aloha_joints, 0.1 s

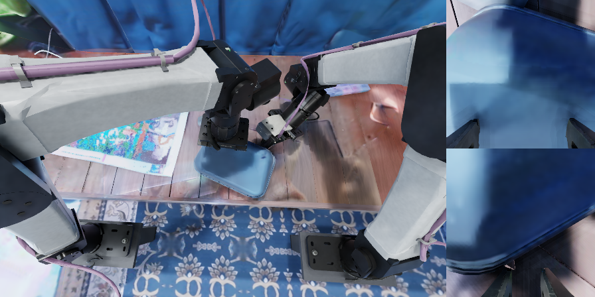R joints 16 125 77 -59 -35 -118, 282 -131 22, -38 49 -78, 79 62 0, 18. L joints -53 120 97 -69 -2 -48, 240 -2 96, 1 4 -100, -8 -100 -4, 57. Camera 59 -21 529, 36 4 -93, 5 -100 -2
[-0.926, 2.092, 1.694, -1.199, -0.029, -0.846, 0.64, 0.274, 2.185, 1.351, -1.032, -0.617, -2.058, 0.21]

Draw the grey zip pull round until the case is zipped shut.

[-0.922, 2.096, 1.704, -1.198, 0.001, -0.842, 0.64, 0.196, 2.085, 1.353, -1.151, -0.526, -2.034, 0.53]
